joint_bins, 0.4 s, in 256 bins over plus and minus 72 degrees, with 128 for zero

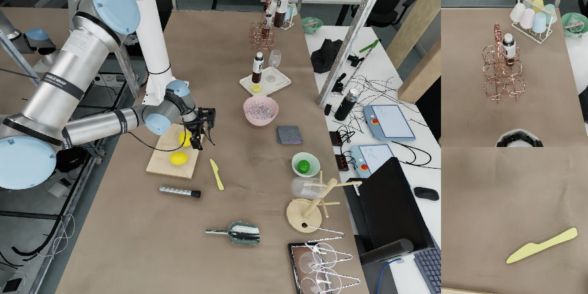R joints 40 -121 134 -59 106 62, 308 -520 204, 20 -1 -98, -2 -100 0, 88. L joints -70 -161 -79 -36 -107 -110, 693 325 506, 0 48 -88, 100 -2 -1, 35. Camera 442 -1123 1026, -5 58 -82, 100 7 -1

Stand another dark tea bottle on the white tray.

128 128 128 128 128 128 254 138 109 146 126 129 118 35
